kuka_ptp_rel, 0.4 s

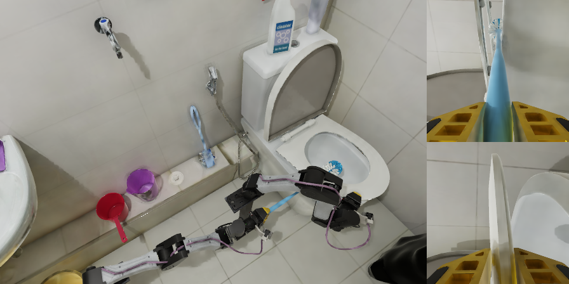R joints -145 135 53 67 -67 68, -271 -723 282, 21 -97 -10, -16 6 -98, 16. L joints -101 193 155 39 -11 85, -104 -385 202, 1 -100 1, -8 -1 -100, 20. Camera -320 -23 1368, 48 -26 -84, -53 -85 -5

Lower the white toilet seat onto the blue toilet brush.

R: PTP_REL {A1 -0.13, A2 5.69, A3 1.40, A4 5.02, A5 0.56, A6 3.71}
R: GRIP(8.6)
L: GRIP(0.0)
